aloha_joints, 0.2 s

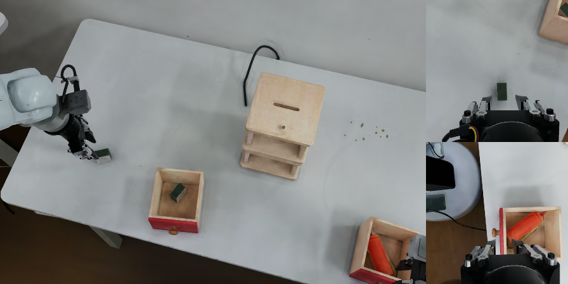R joints 77 35 -155 110 44 -11 -28, 322 -377 128, 1 12 -99, 100 -10 0, 31. L joints -43 -37 118 -87 -61 25 30, 462 346 74, 8 -16 -98, -89 -47 0, 45. Camera 109 -39 1094, 39 10 -91, 24 -97 0
[-0.753, -0.637, 2.051, -1.513, -1.068, 0.435, 0.518, 0.50, 1.336, 0.611, -2.711, 1.924, 0.773, -0.187, -0.492, 0.35]

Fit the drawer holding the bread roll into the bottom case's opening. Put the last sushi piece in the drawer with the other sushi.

[-0.758, -0.638, 2.055, -1.512, -1.070, 0.433, 0.514, 0.51, 1.337, 0.609, -2.708, 1.924, 0.772, -0.186, -0.493, 0.33]
